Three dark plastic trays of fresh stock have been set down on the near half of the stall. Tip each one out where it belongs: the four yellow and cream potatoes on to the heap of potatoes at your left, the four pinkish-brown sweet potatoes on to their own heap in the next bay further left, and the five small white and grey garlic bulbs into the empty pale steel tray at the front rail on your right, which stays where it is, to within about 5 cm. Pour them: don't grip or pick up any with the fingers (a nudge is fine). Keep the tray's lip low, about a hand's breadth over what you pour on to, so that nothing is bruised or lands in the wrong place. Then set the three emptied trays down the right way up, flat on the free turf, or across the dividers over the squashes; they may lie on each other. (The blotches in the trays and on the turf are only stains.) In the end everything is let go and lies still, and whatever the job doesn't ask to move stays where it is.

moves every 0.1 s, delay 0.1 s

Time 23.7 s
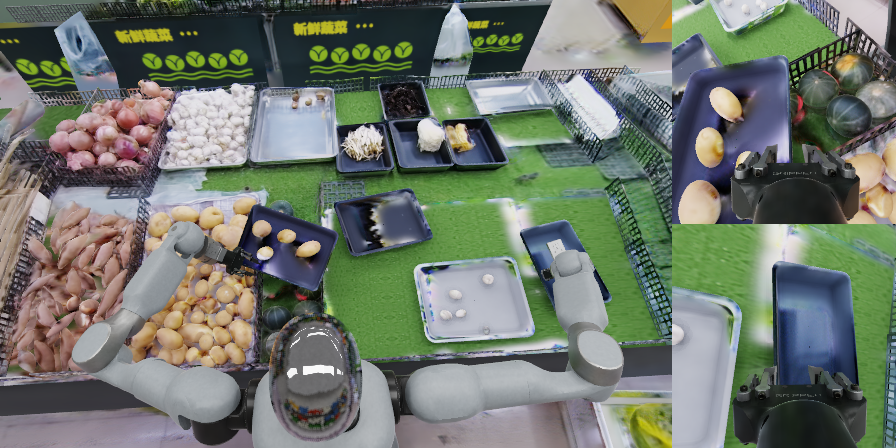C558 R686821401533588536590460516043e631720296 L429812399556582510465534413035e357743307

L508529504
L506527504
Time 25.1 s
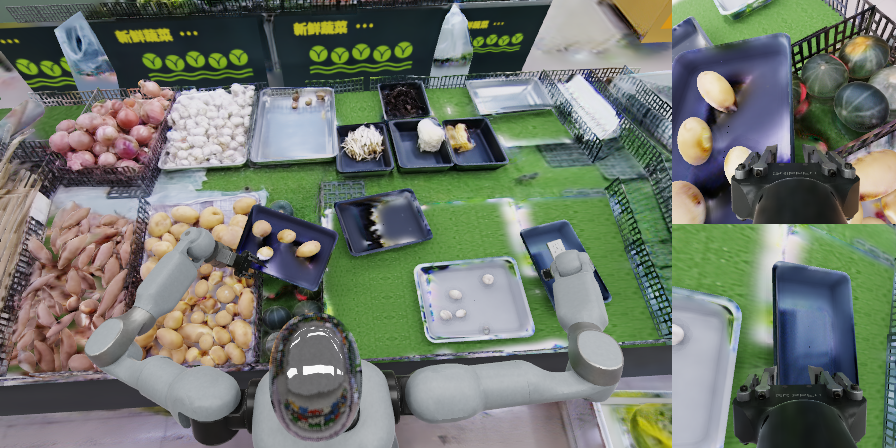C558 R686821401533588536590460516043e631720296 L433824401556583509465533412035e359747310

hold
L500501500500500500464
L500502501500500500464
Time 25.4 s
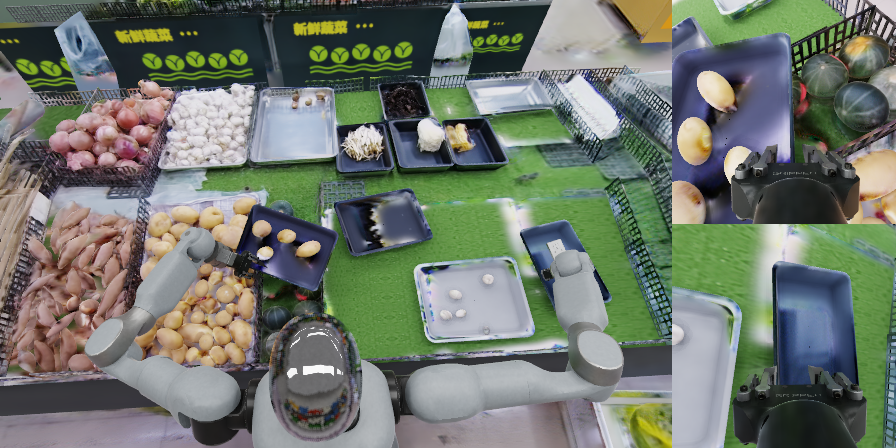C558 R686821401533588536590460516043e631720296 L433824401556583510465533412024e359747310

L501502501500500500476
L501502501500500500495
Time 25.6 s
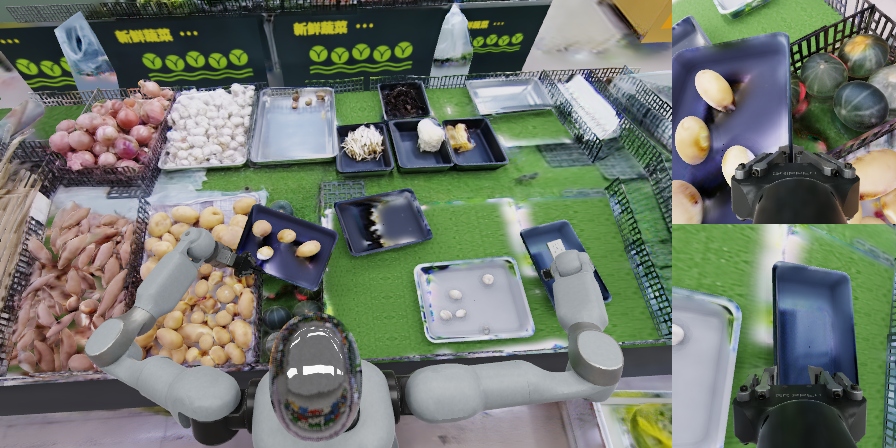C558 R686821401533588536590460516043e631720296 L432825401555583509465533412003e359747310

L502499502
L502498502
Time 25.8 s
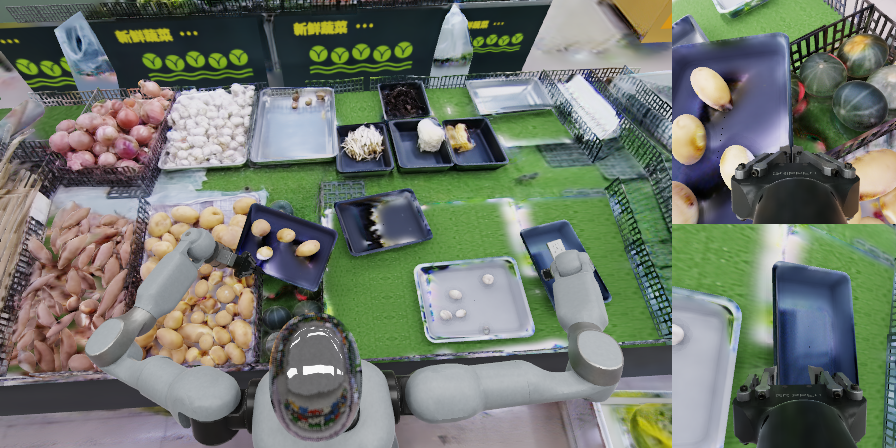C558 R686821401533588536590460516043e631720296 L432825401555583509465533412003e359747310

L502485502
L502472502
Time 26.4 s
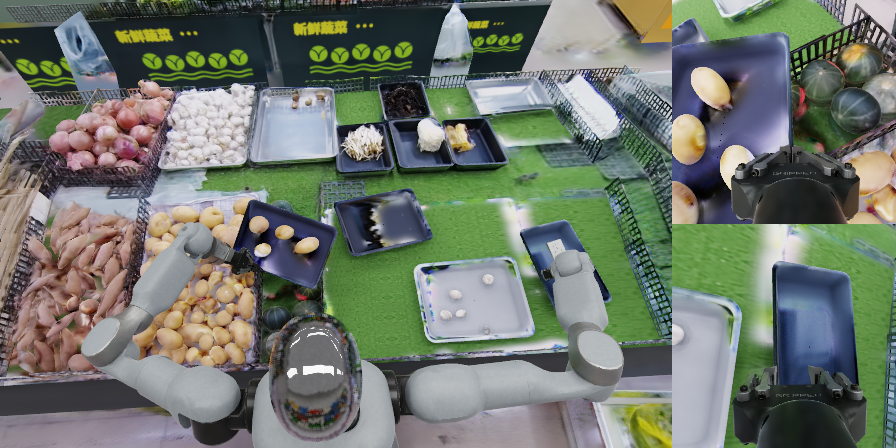C558 R686821401533588536590460516043e631720296 L432817400554584508465531412003e359745310

L503491505
L503492505
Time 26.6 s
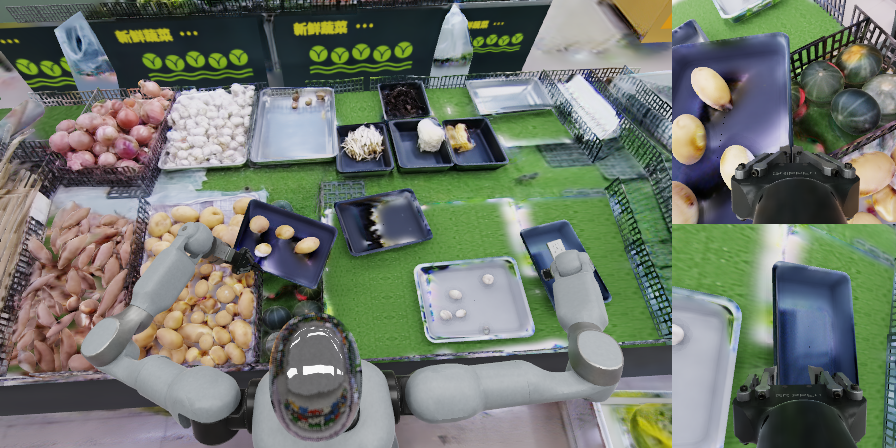C558 R686821401533588536590460516043e631720296 L432817400554584508465531412003e358745310

L503492505
L502493504
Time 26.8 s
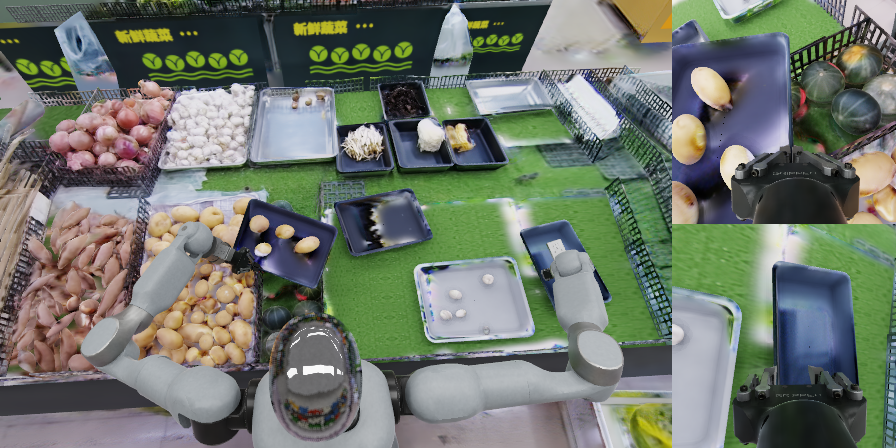C558 R686821401533588536590460516043e631720296 L432816401554584509465532412003e358745311

L502496502
L501498501
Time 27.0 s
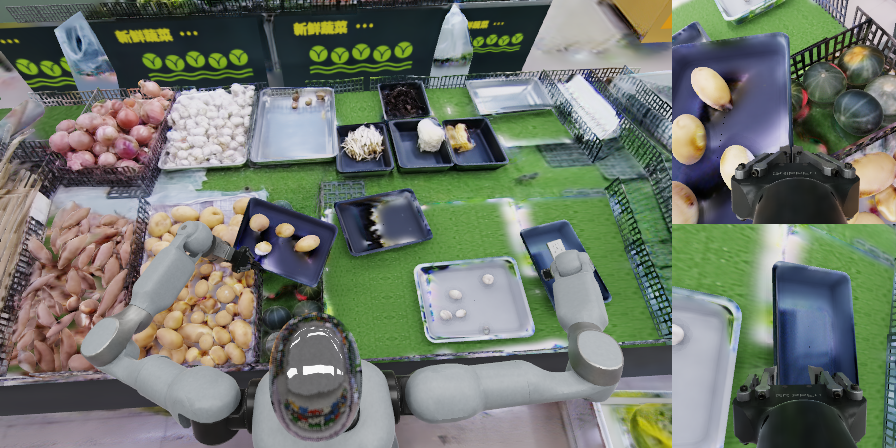C558 R686821401533588536590460516043e631720296 L433815401555583509465532412003e358745311

hold
hold
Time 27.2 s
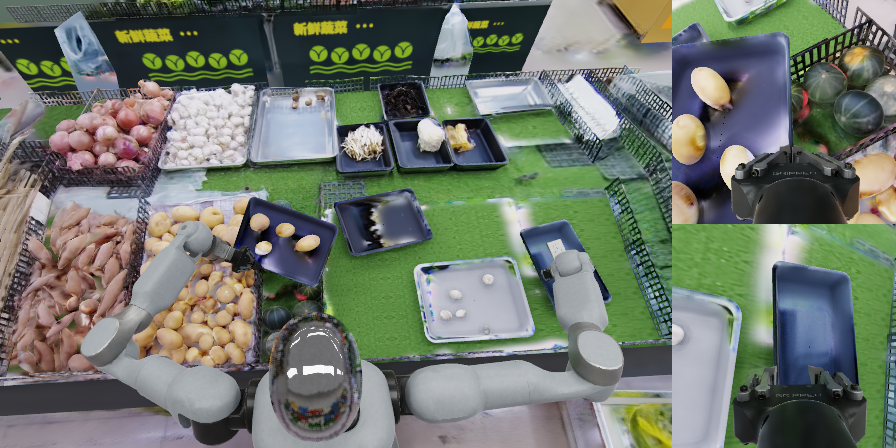C558 R686821401533588536590460516043e631720296 L433815401555583509465532412003e358744310

hold
L499497492498494497498
L499495484495488495498
L497497476492484495498
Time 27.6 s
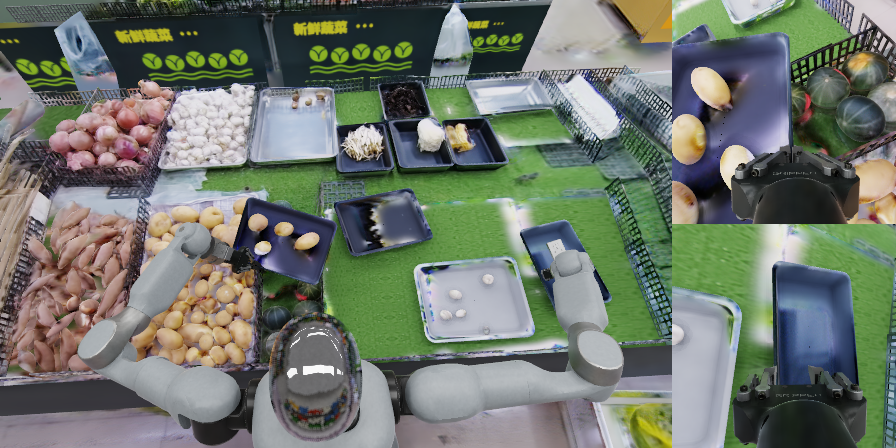C558 R686821401533588536590460516043e631720296 L432813399557581512475531408003e356743306

L501496473491482493498
L502493473491481493498
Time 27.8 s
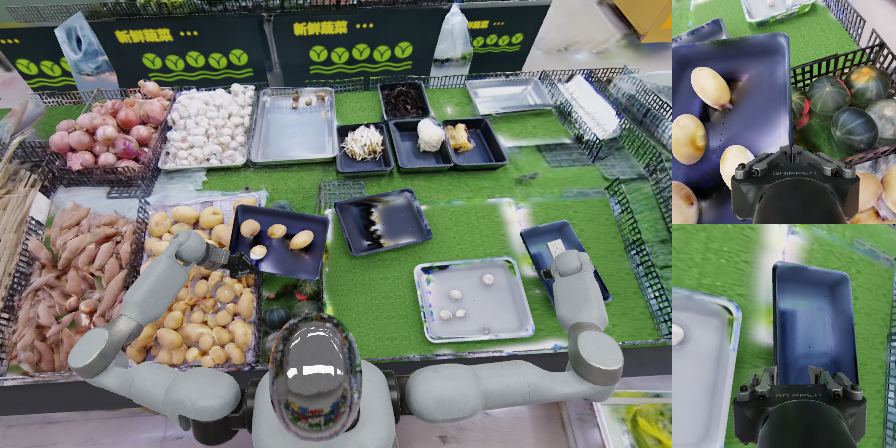C558 R686821401533588536590460516043e631720296 L432812393560578516494524403003e353740298

L501492475490480493498
L502491477490480492498
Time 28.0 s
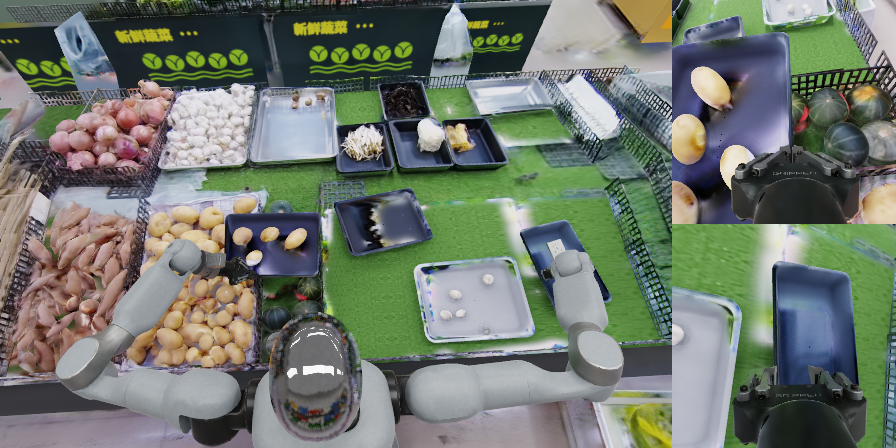C558 R686821401533588536590460516043e631720296 L432809389562576520511517402003e351736292

L501491478491480493498
L500490482490480493498
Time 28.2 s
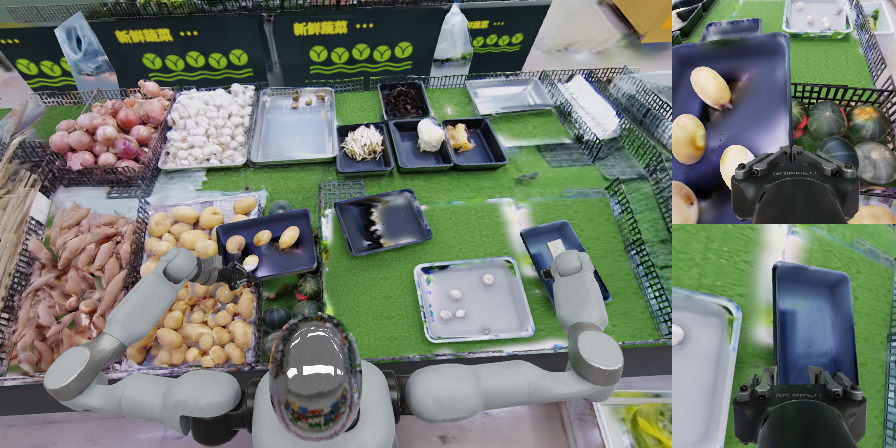C558 R686821401533588536590460516043e631720296 L432808386563574524524512404003e349733287

L501489484490481493498
L500488488491481493498
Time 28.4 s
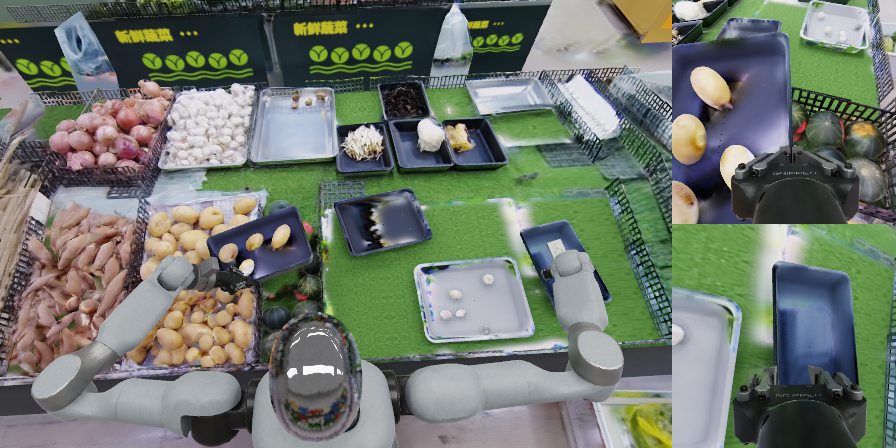C558 R686821401533588536590460516043e631720296 L432805384563572529539503408003e348728282

L498488490491481492498
L498486497491483491498
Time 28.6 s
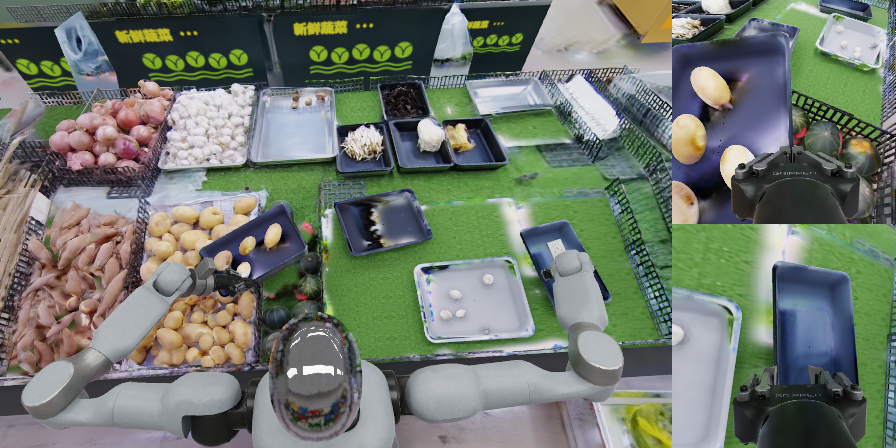C558 R686821401533588536590460516043e631720296 L431801383563570534552494415003e348724278

L497484502492486491498
L497480510494489489498
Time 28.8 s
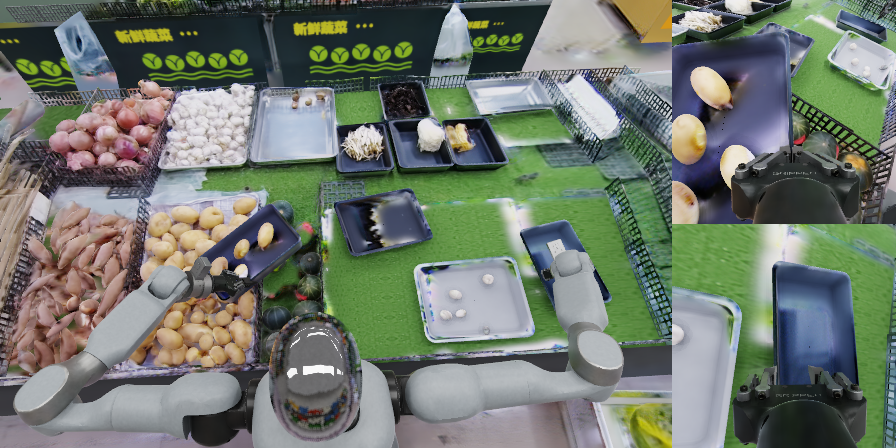C558 R686821401533588536590460516043e631720296 L431798384564568537561485422003e348722276

L495478514495490488498
L493476520496492487498
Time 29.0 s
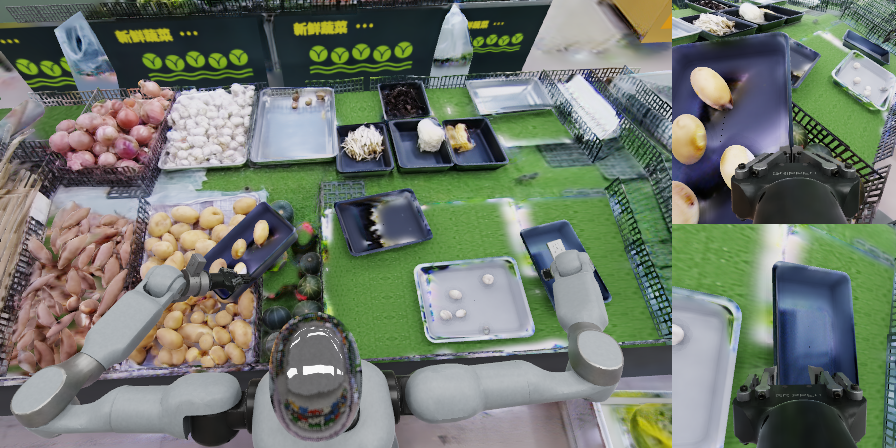C558 R686821401533588536590460516043e631720296 L431793386567563539564476427003e348721276

L492474523497494487498
L492474525498494485498
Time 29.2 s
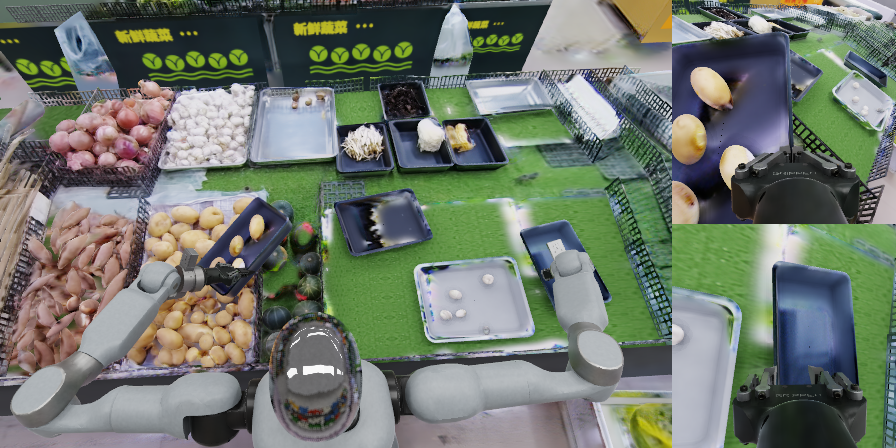C558 R686821401533588536590460516043e631720296 L429786392572555541565466432003e348722277

L492474523498494485498
L488477522498494485498
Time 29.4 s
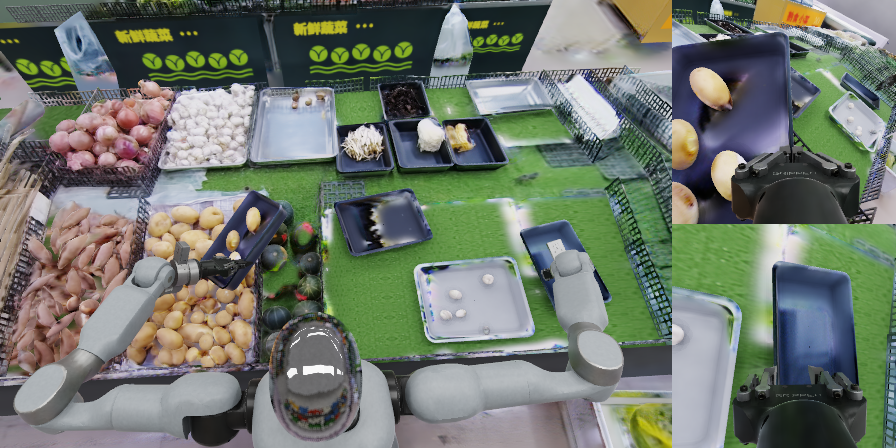C558 R686821401533588536590460516043e631720296 L428781397576548544564457436003e348724278

L486477522498494485498
L483479521499494485497
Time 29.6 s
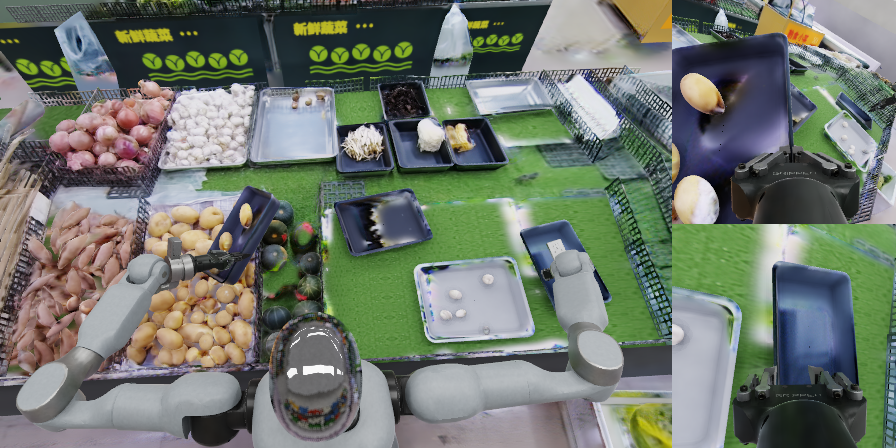C558 R686821401533588536590460516043e631720296 L424776401579540547562450439004e348725279

L482479520500494484497
L480481518500494483497
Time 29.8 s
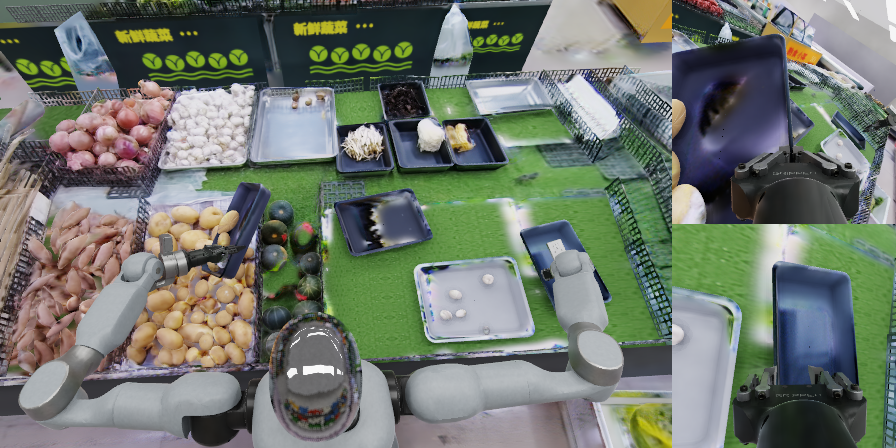C558 R686821401533588536590460516043e631720296 L422772405580532550559445441004e348726280

L479484518499494484497e501514503
L477485516500494484497e501514503
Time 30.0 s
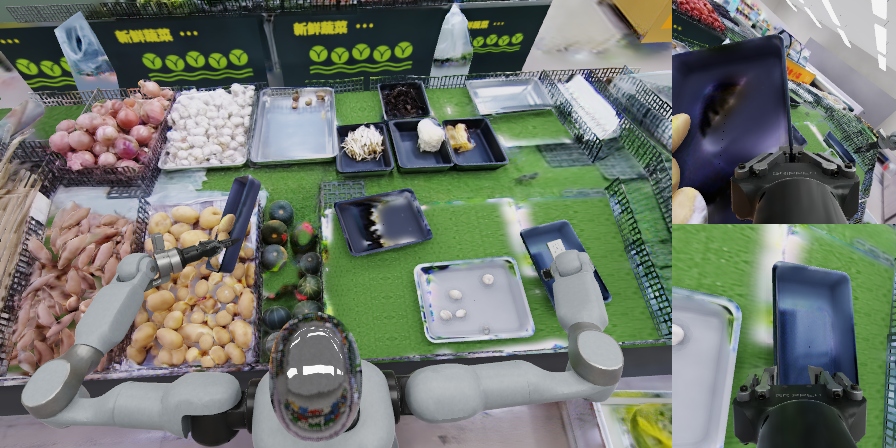C558 R686821401533588536590460516043e631720296 L418768409581524554555438445004e348728281

L476482515501494483497
L473484513501494483496
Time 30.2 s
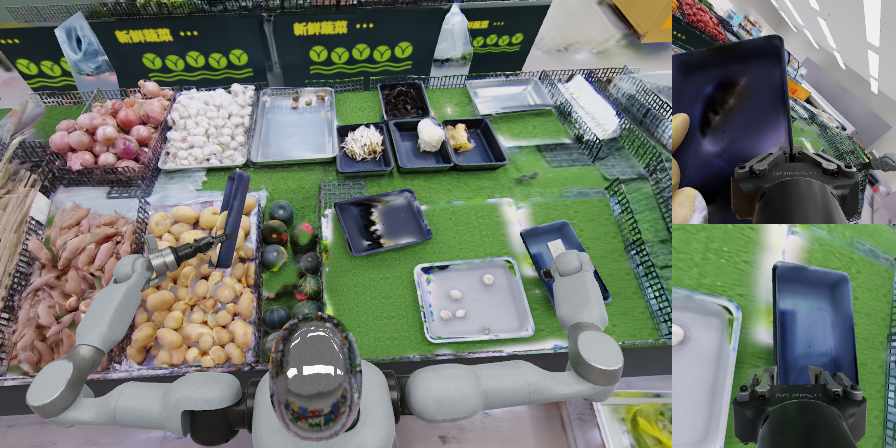C558 R686821401533588536590460516043e631720296 L413764412581513558549431447004e349730281

L471486511502493483497
L470488509502493483496
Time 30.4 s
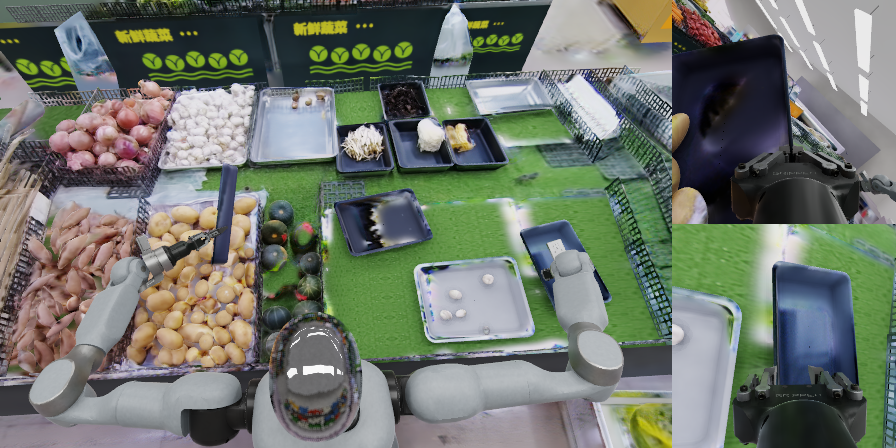C558 R686821401533588536590460516043e631720296 L407761415578502562544426448004e349732282

L470489507502494482497
L470490505503494482496
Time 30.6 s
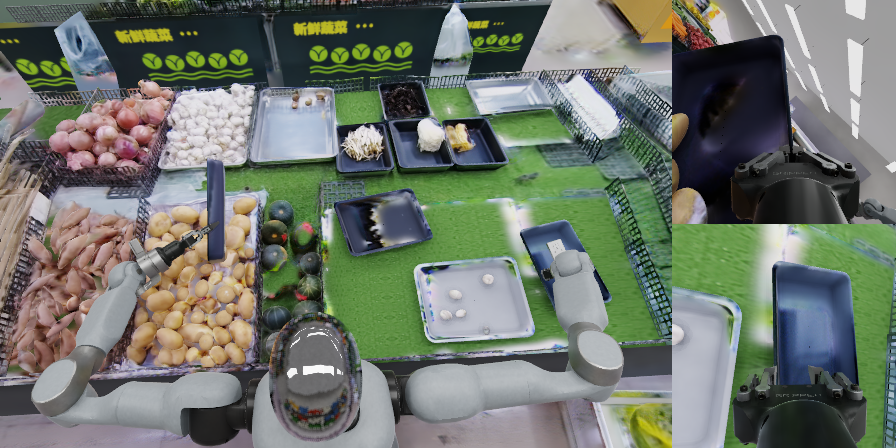C558 R686821401533588536590460516043e631720296 L401758417575492566536422449004e349734282

L469491503504493482497
L468493500504493482497
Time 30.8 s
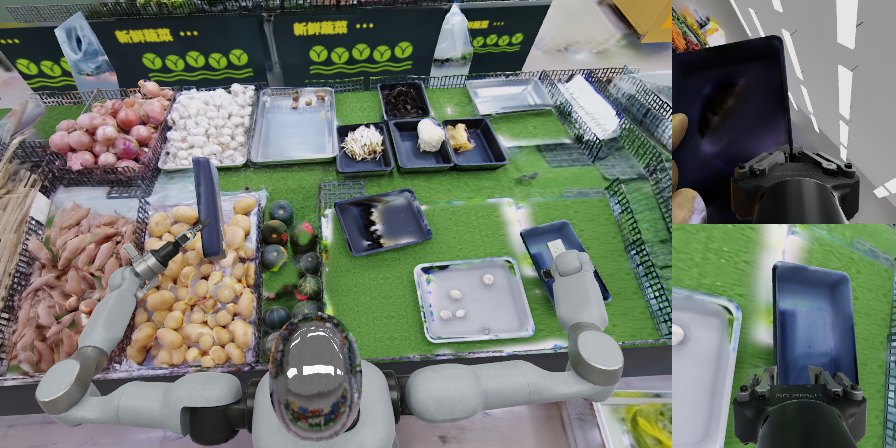C558 R686821401533588536590460516043e631720296 L394755418569480570529419449004e349736283

L468495497505493482497
L468496495505494483497
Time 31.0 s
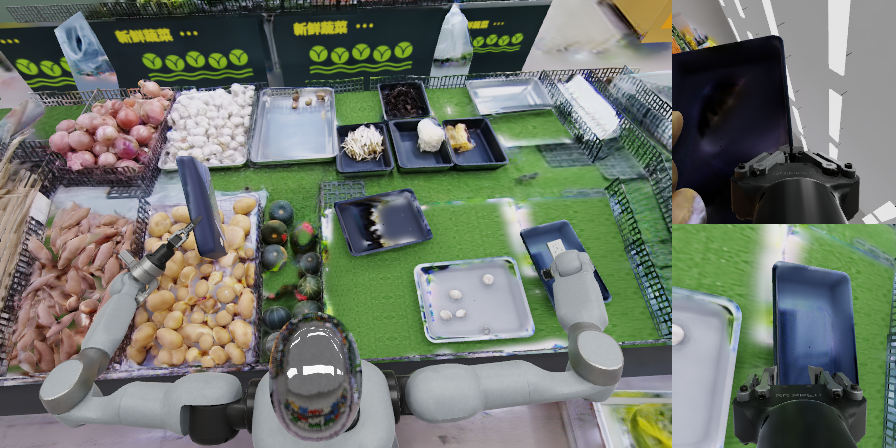C558 R686821401533588536590460516043e631720296 L387754418562469573521418447004e350738283

L470496494505494483497
L474496494505494486497e505520496
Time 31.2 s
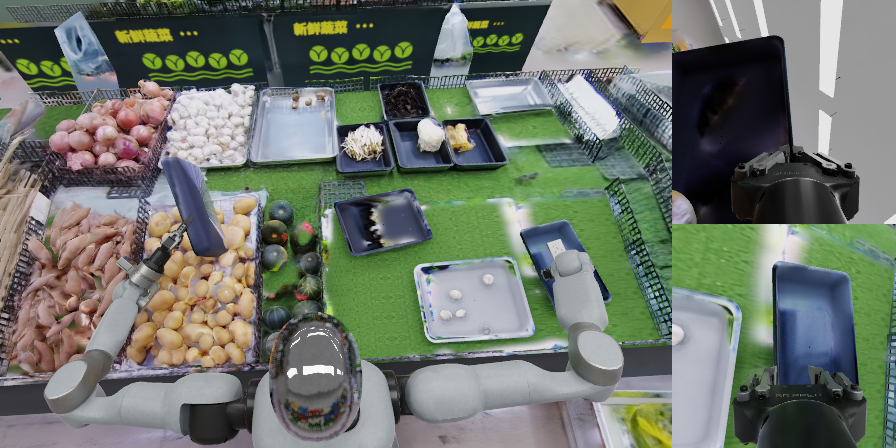C558 R686821401533588536590460516043e631720296 L380752417552458574512418445003e351742282

L480498494505496489497e505519496
L486500495503498492500
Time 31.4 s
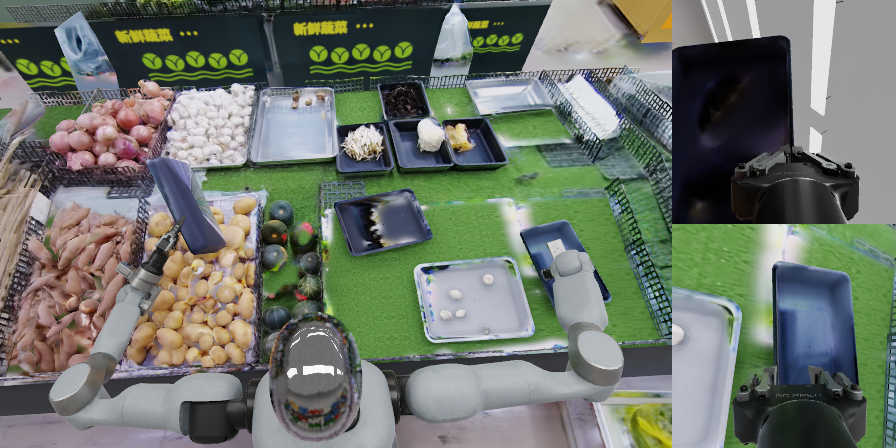C558 R686821401533588536590460516043e631720296 L377751417547453574509419442003e352745282

L492503496501499495500
L497504496
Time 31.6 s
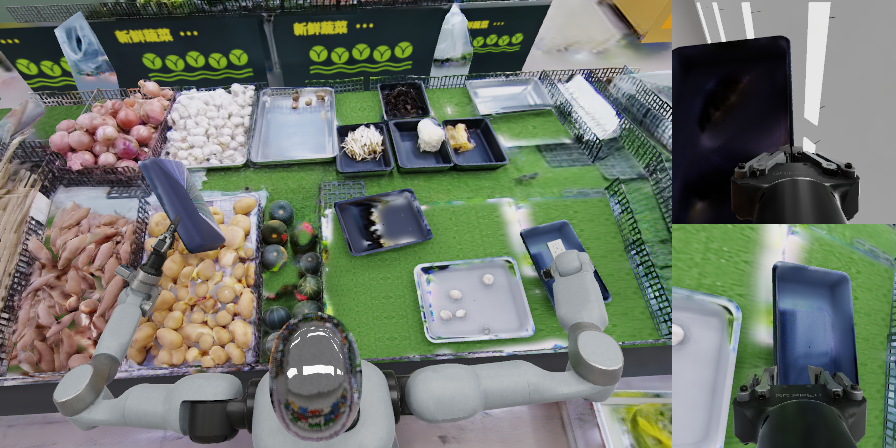C558 R686821401533588536590460516043e631720296 L375751417545450574507419442003e352746282

L501504497
L501503497
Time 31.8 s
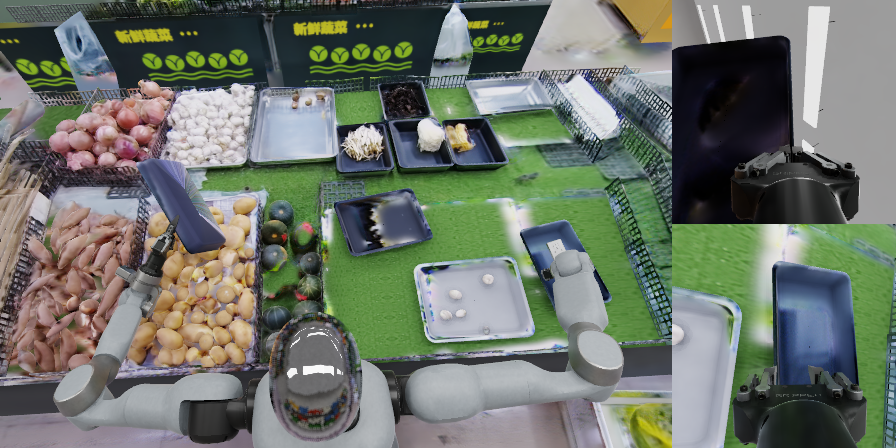C558 R686821401533588536590460516043e631720296 L374751417544450575506419442003e352746282

L501503497
L501503497
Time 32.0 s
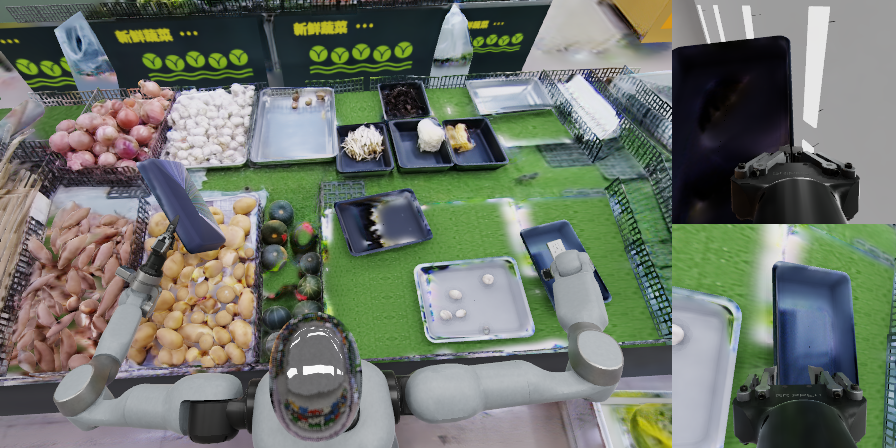C558 R686821401533588536590460516043e631720296 L374751417544450575506419442003e352746282

L501503497
L501503498
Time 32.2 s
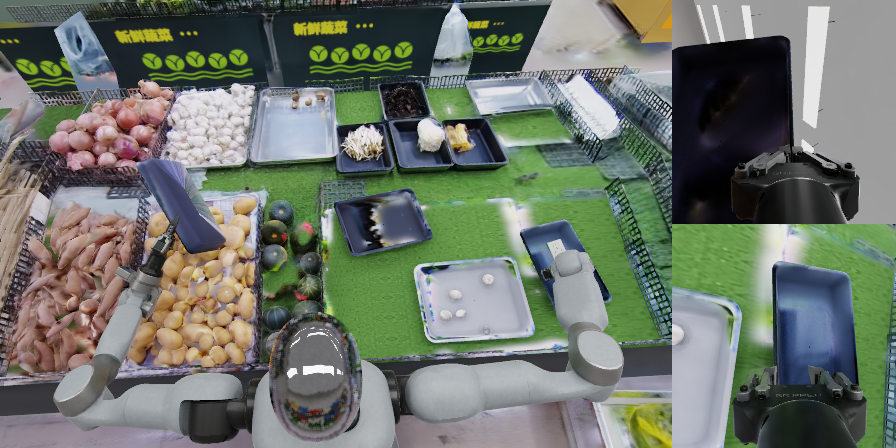C558 R686821401533588536590460516043e631720296 L375751416544450574506419442003e352746282

L501503498
L501502499
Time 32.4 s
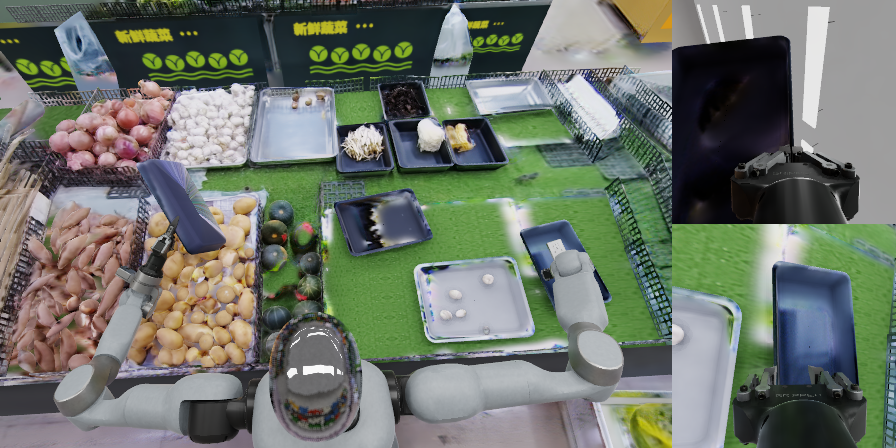C558 R686821401533588536590460516043e631720296 L375752416544450574506419442003e352746282

hold
hold
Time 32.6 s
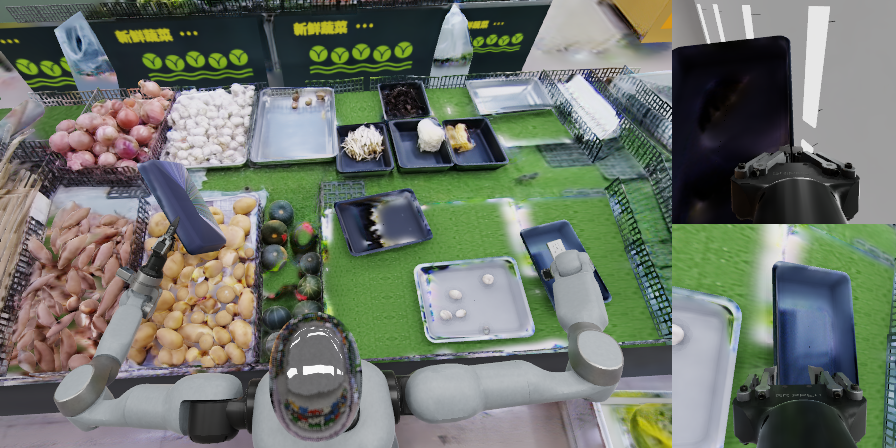C558 R686821401533588536590460516043e631720296 L375752416544450574506419442003e352746282

hold
L514493499502502508498
L528486499504505516498
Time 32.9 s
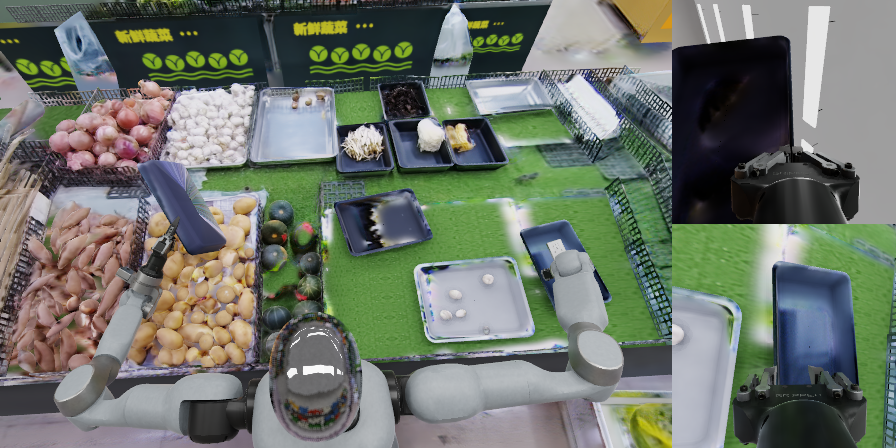C558 R686821401533588536590460516043e631720296 L379751416550453572511420441003e352745282

L538484498506507522498
L543489497507507525498
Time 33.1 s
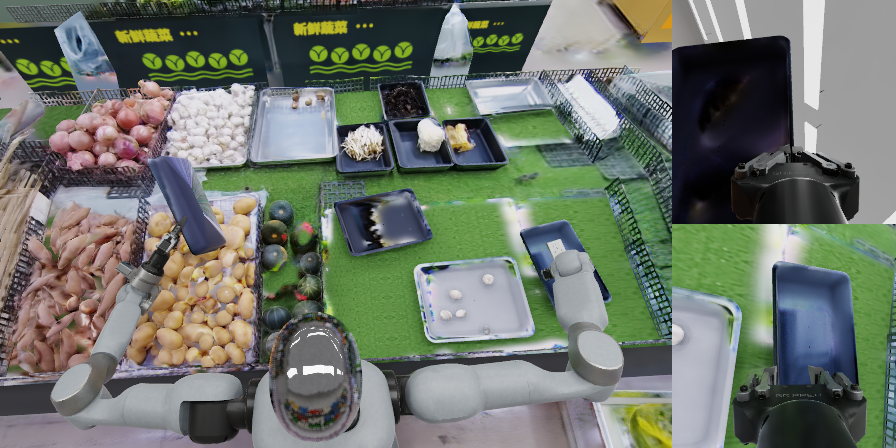C558 R686821401533588536590460516043e631720296 L385749415559457569518424437003e351743283

L544501495507508526498
L544508493507508526498e500498502
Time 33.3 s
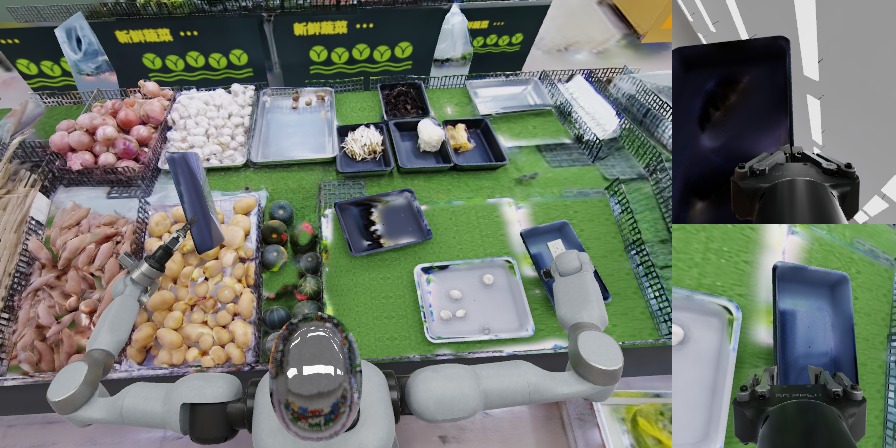C558 R686821401533588536590460516043e631720296 L397751413573470561531434431003e351741283

L540515490506508526498e499498500
L539516487507508526498
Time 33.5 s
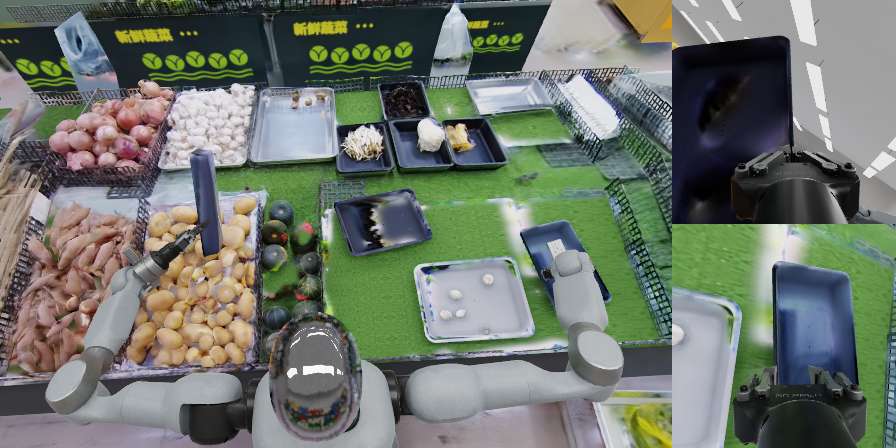C558 R686821401533588536590460516043e631720296 L404754412580480557537441428003e351740284

L538520485508508526498
L538520483508509526498
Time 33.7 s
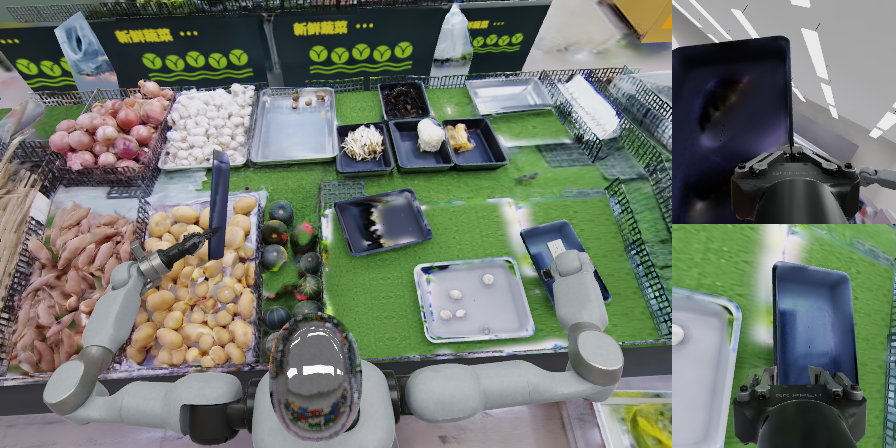C558 R686821401533588536590460516043e631720296 L412759409586494551543453422003e350739283

L536526480507509526498
L534528478507508526498
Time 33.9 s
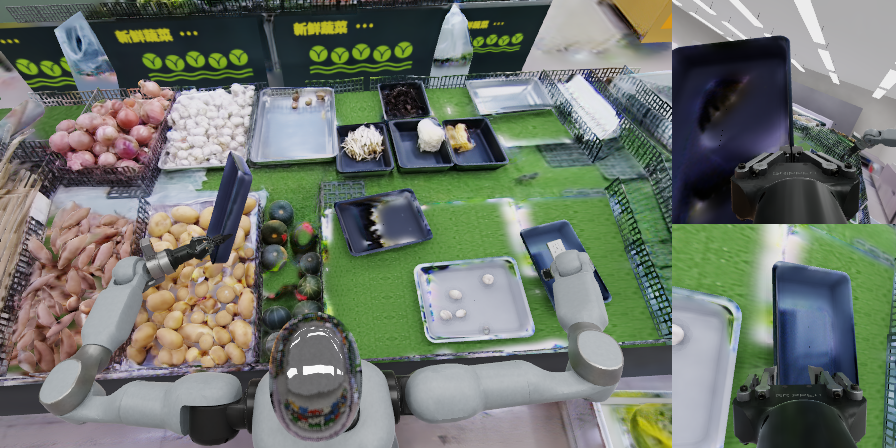C558 R686821401533588536590460516043e631720296 L419765404589509545545466418003e349736283

L534534475507508526498
L535537472507509526498
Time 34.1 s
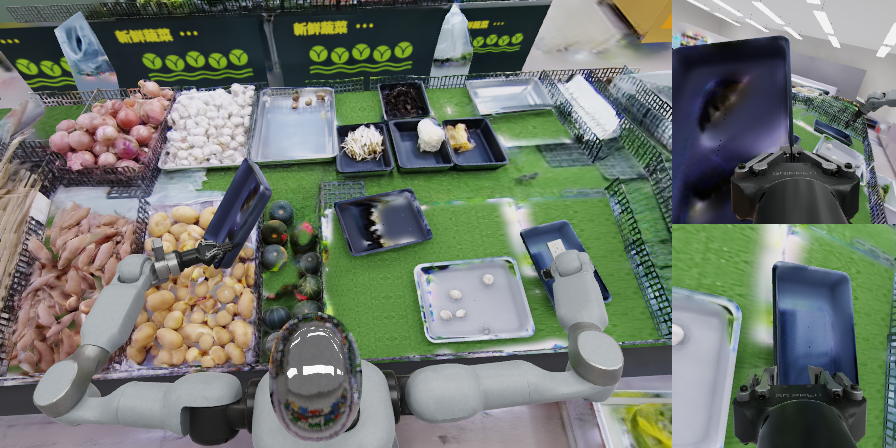C558 R686821401533588536590460516043e631720296 L425773400588525541547479414003e349733281

L533540469507510526498
L532541467507510526498
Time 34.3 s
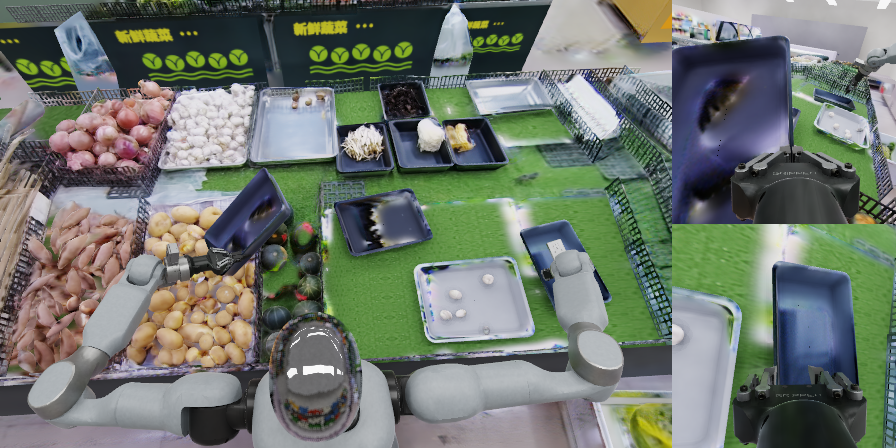C558 R686821401533588536590460516043e631720296 L431783394584541537543493410003e348730280

L531542465507509525498
L531541462507509525498
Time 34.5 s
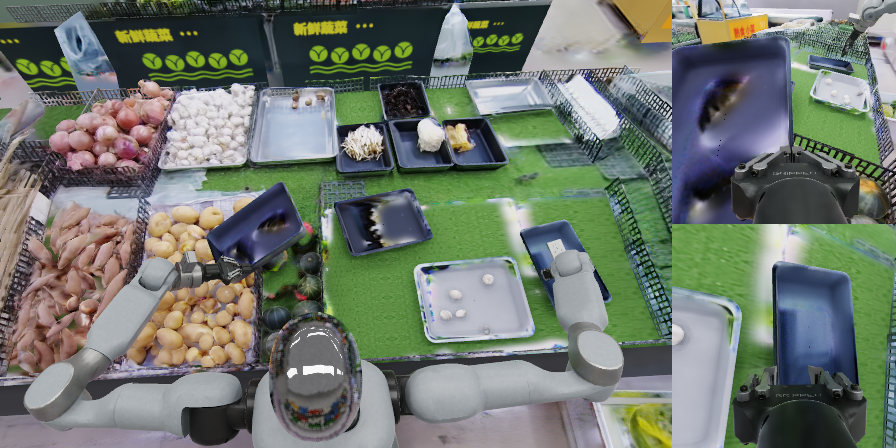C558 R686821401533588536590460516043e631720296 L437795385574558534536508407003e348727279

L530543460506509524498
L529542461506509522498
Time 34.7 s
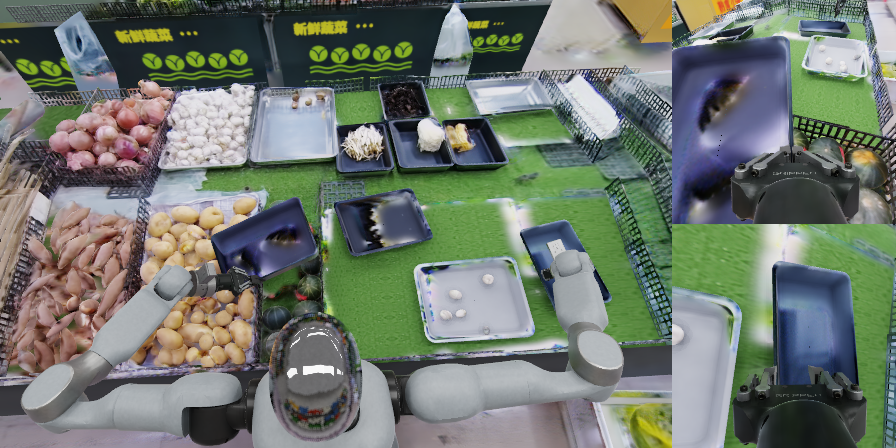C558 R686821401533588536590460516043e631720296 L441802380566567533531516406003e348727279

L524542469504507516498e503523503
L520542477503506511498e504530504
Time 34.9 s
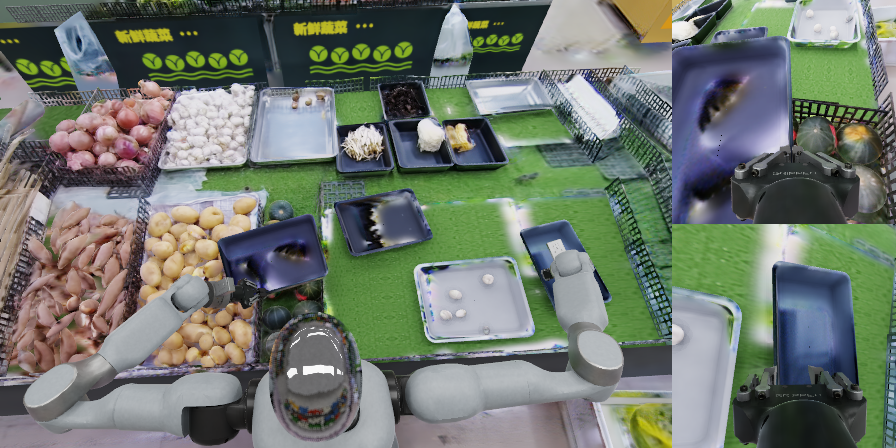C558 R686821401533588536590460516043e631720296 L445811373558575531522522405003e349731279

L510537489502502506498
L506530496
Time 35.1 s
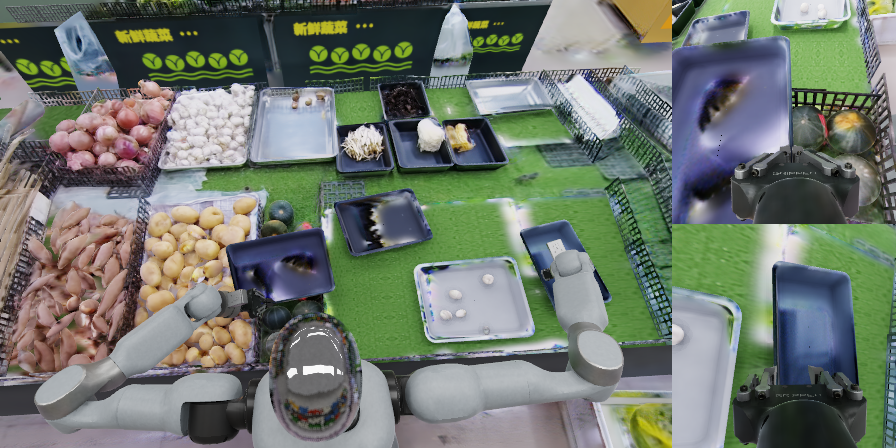C558 R686821401533588536590460516043e631720296 L448820370555578531519525405003e349736280

L502523500
L500516502
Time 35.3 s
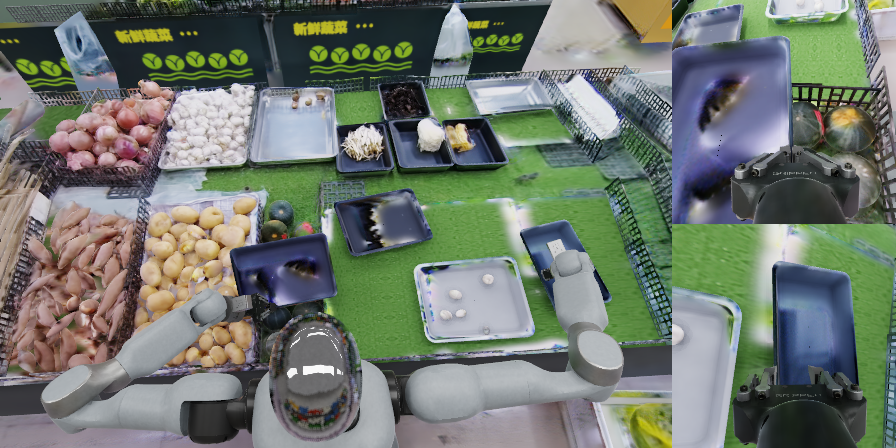C558 R686821401533588536590460516043e631720296 L448826369555578531519524405003e350739280

L500508503
L500505502
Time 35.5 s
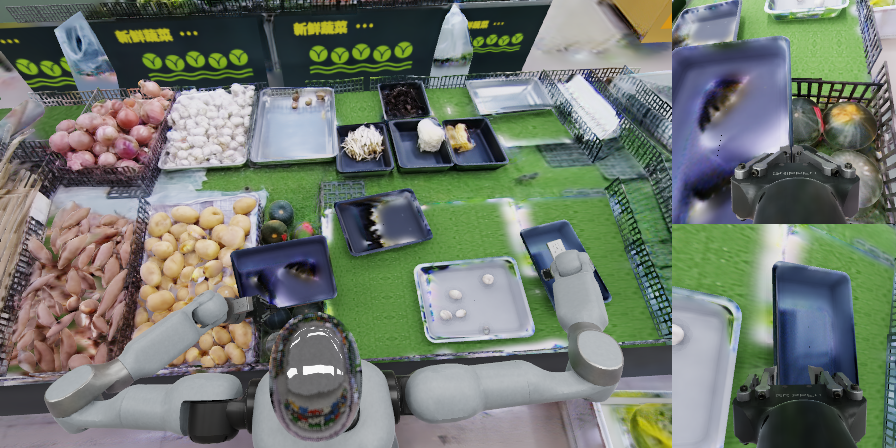C558 R686821401533588536590460516043e631720296 L448827369554578531519524405003e350740281

L500502502
L500501502
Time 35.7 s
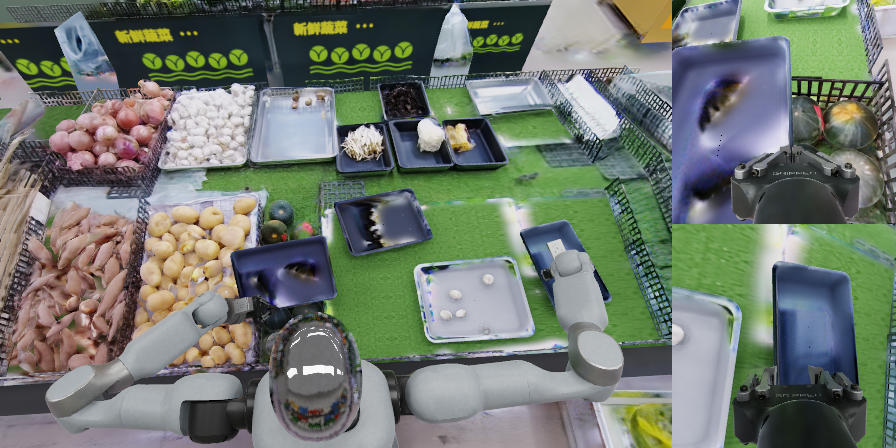C558 R686821401533588536590460516043e631720296 L448828369554578531519524405003e350740281

L501500502
L501499502
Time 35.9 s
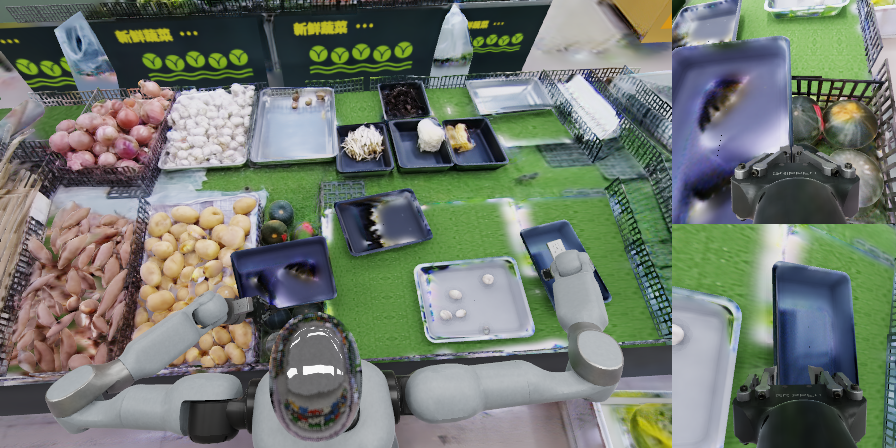C558 R686821401533588536590460516043e631720296 L448828370554578531519525405003e350740281

L501499502
L501499502
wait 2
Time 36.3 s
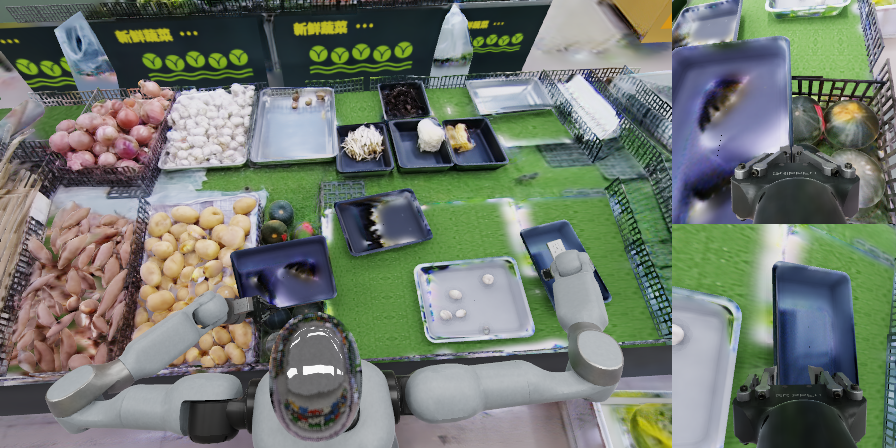C558 R686821401533588536590460516043e631720296 L448828370554578532519525405003e350740281

hold
hold
L498489495500500500540
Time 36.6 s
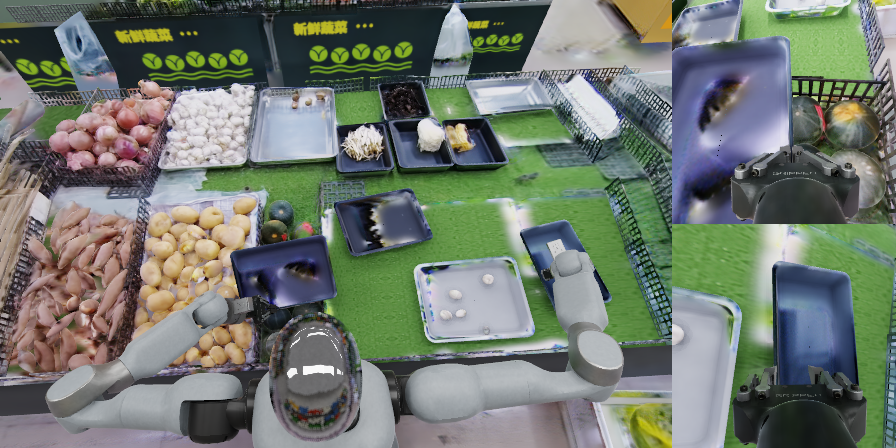C558 R686821401533588536590460516043e631720296 L448827370555577532519525405007e350739280

L495479491500500500540
L491469487500501501533
